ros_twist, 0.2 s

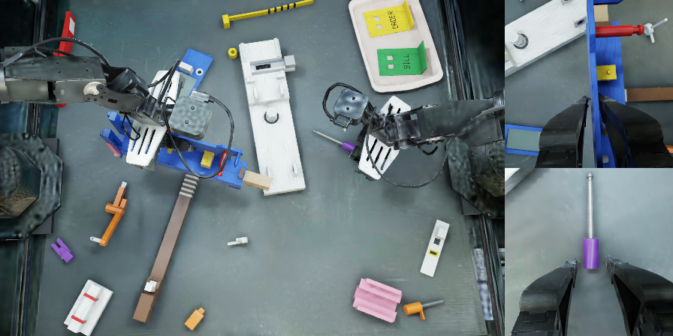R 44 -198 20, 13 32 -94, 86 -50 -5, 26. L 31 106 142, -15 -47 -87, -95 32 -1, 4. Camera -199 8 874, 24 0 -97, -4 -100 -1

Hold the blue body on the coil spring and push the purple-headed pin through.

right_twist: {linear: {x: 0.003, y: 0.011, z: -0.023}, angular: {x: 0.00, y: 0.00, z: 0.00}}
right_gripper: {position: 0.025}
left_twist: {linear: {x: 0.000, y: 0.000, z: 0.000}, angular: {x: 0.00, y: 0.00, z: 0.00}}
left_gripper: {position: 0.000}
